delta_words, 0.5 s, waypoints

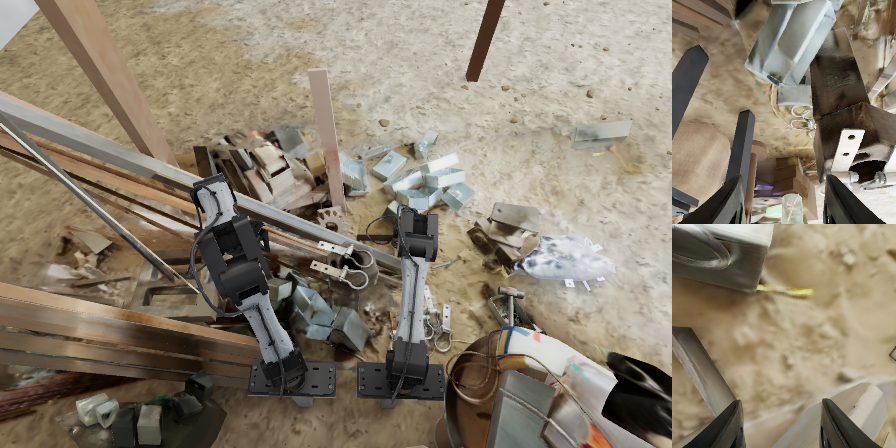R 247 1196 685, 22 91 34, 85 -1 -53, 39. L -216 846 460, 35 92 -15, 39 0 92, 40. Camera 1298, -2 83 55, 100 2 0

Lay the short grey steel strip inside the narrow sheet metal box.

R right 71 up 11 near 42 tipaway 3 cw 36 tipright 2 open 1 L right 0 tipaway 0
